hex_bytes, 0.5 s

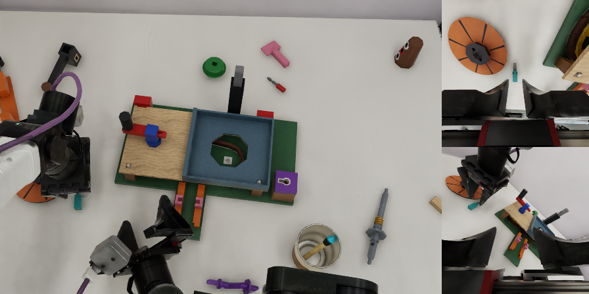R -100 760 243, -39 -1 92, 75 -58 32, 90. L -242 820 309, -4 97 24, 99 1 10, 34. Camera 863, 4 90 44, 100 -4 0

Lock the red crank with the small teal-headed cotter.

8008008008008008000008087F98A97FE808801A46
